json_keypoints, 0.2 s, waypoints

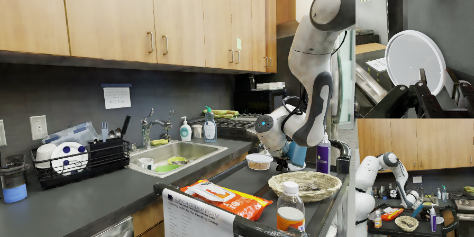R 563 -172 26, 28 -69 -66, -25 62 -75, 30. Camera -110 636 377, 92 -39 -12, -39 -92 -6
{"arm": {"points": [530.2, -88.5, 105.8, 569.4, -187.3, 44.8, 557.1, -156.4, 7.4]}}

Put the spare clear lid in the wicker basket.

{"arm": {"points": [542.4, -102.9, 102.1, 583.3, -204.3, 46.9, 571.5, -175.8, 8.0]}}
